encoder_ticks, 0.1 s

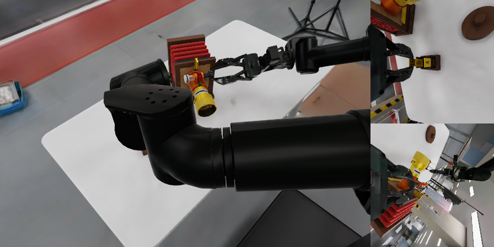R joints -29 -40 54 -75 -7 -29 9, 533 -58 163, 59 80 -14, 70 -42 57, 28. L joints 97 138 79 -73 -81 -41 -14, 596 234 85, 42 -16 -89, 36 93 0, 28. Camera 73 535 789, 45 -44 -77, -70 -71 0
1722,1588,2657,1192,1964,1717,2151,28,3154,3614,2952,1223,1127,1587,1892,28

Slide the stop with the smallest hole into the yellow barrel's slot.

1722,1588,2657,1192,1964,1717,2151,0,3132,3600,2960,1199,1141,1565,1878,0
